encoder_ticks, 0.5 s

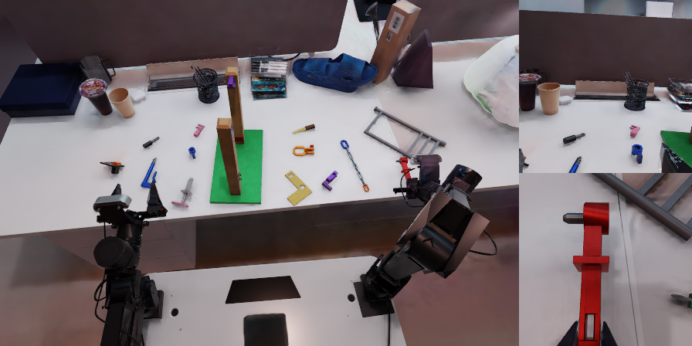R joints -49 78 35 -11 -32 -35, 278 -472 49, 70 -3 -71, -5 -100 0, 12. L joints 0 3 1 10 2 -6, 247 302 198, 99 -2 11, -3 -99 10, 84. Camera -145 8 863, 52 -3 -85, -8 -100 -2
1485,2936,2451,1924,1683,1653,12,2053,2082,2061,2161,2074,1985,84

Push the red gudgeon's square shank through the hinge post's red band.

1605,2855,2531,1720,1719,1599,0,1693,2174,2177,2002,1914,1838,51
